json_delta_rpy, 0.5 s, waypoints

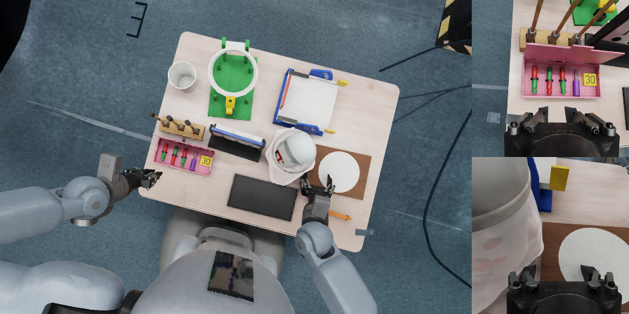R 340 -236 12, 65 -6 -76, 3 -99 11, 69. L 209 271 127, 26 -25 -93, 0 -97 26, 26. Camera 273 36 1138, 4 1 -100, 26 -97 0

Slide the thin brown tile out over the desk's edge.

{"right": {"position": {"x": 5.5, "y": -28.5, "z": -1.1}, "rotation": {"roll": 0.1, "pitch": 0.1, "yaw": 0.0}, "grip": 0.68}, "left": {"position": {"x": -0.2, "y": 0.1, "z": -0.2}}}
